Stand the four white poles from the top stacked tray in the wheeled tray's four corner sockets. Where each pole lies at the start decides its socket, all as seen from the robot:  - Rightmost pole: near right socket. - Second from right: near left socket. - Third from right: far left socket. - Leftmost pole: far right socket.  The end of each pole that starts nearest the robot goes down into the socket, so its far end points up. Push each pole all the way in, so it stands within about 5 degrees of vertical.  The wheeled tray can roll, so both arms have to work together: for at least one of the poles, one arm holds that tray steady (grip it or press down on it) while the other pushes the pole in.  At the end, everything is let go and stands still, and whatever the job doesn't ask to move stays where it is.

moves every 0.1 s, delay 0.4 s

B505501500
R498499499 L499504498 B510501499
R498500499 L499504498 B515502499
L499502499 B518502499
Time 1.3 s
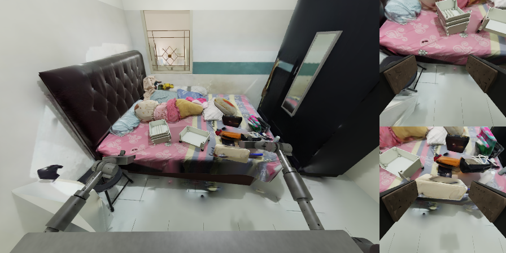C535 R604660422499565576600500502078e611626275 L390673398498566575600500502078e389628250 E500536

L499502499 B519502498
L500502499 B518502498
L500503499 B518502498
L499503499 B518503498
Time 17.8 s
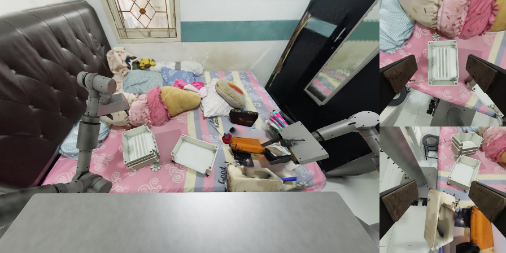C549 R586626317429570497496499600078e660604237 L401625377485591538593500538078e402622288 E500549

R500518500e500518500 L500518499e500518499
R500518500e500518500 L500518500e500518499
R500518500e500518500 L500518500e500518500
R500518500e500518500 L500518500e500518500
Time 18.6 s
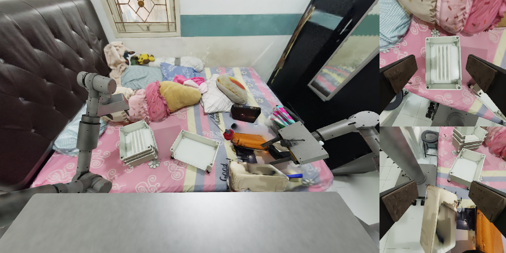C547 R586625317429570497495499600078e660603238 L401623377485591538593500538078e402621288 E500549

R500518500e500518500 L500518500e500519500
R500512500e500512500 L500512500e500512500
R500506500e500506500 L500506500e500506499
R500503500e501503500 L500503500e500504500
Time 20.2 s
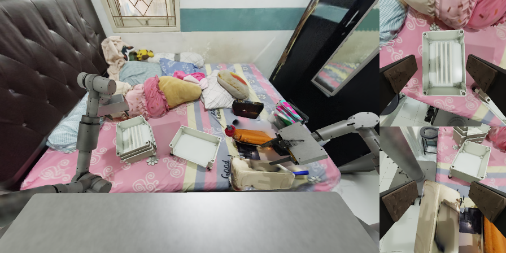C549 R582622319429571497496499600078e656601239 L396621379485591538593500538078e398618289 E500549

R500503500e501504501 L500503500e500505501
R500503500e502505501 L500503500e500505501
R500503500e502505501 L500503500e500506502
R500502499e503505502 L500502500e500506503
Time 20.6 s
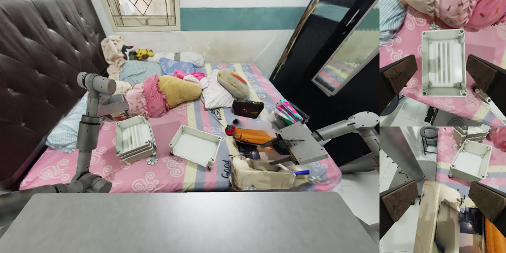C550 R586627317429571499498500600078e658605235 L401626380486591538593500536078e402622291 E500549

Re501503501 L500502500e500504500
Re500501501 Le500502499
Re500501501 Le500502499
Re501501501 Le500501500
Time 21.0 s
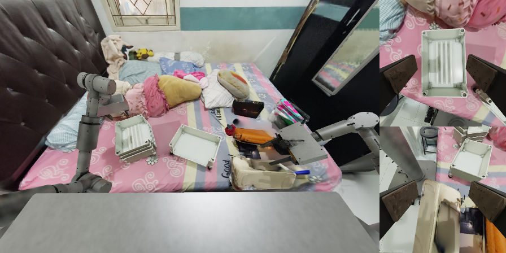C550 R586627317429570498497500600078e658605235 L401626380486592538593500536078e401622291 E500549

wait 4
L498511497494500498491
L497521493487500495491
L496528491482499492486
L496531491479499491488
L496532490478500491485
L496532490478500491487
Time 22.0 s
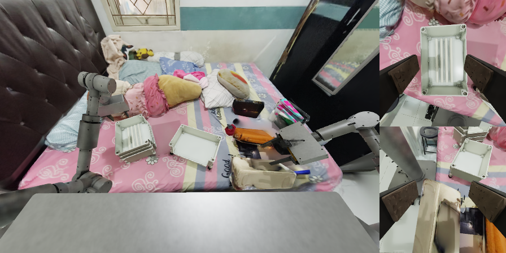C549 R587624315429570498496500600078e661602234 L402627374488595529593500537070e403618289 E500549

L496532490478500491484
L496531491479500491488
L495530491479499491485
L494532490478500492488
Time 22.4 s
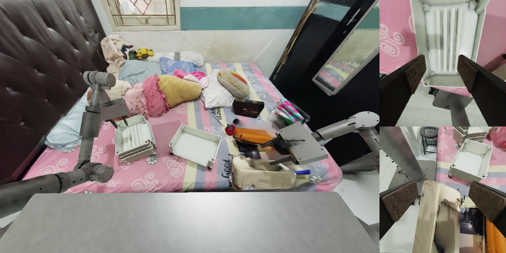C549 R587624315429570498496500600078e661602234 L400642370502600496592500538046e402614297 E500549

L497518494488500495500
L499503499
hold
hold
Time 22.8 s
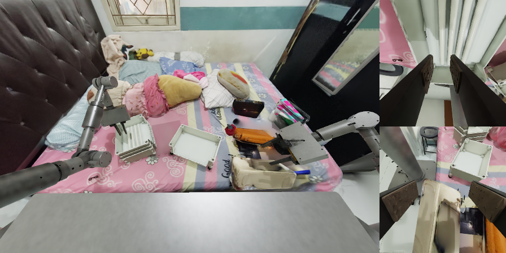C549 R587624315429570498496500600078e661602234 L398655365514592463593501538022e399610305 E500549

hold
L500511500
L500522501500500499500
L501530501501500498500
L501534500501500497500
L500529499
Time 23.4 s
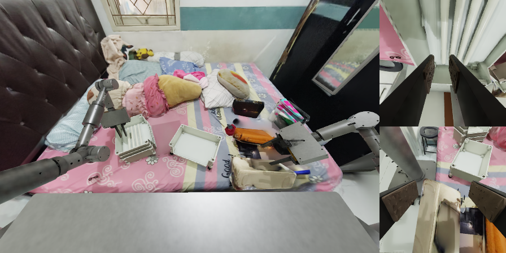C549 R587624315429570498496500600078e661602234 L398657365516591462592500539022e397608307 E500549

L499522500
L499515500
L498511499
L499506499
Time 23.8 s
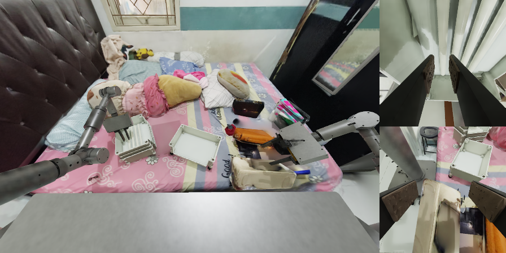C549 R587624315429570498496500600078e661602234 L398670365519591462592497538022e396609305 E500549

L499502500
hold
hold
hold
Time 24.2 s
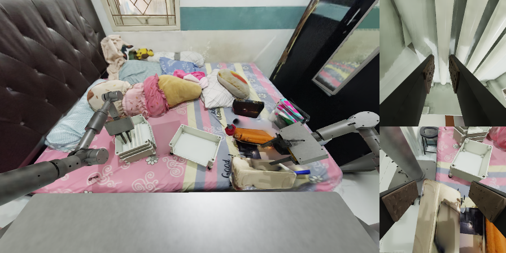C549 R587624315429570498496500600078e661602234 L398675365519591462592497538022e396610305 E500549

hold
L500503500
L500505499
L499504499
L499502500
L500501500500500500494
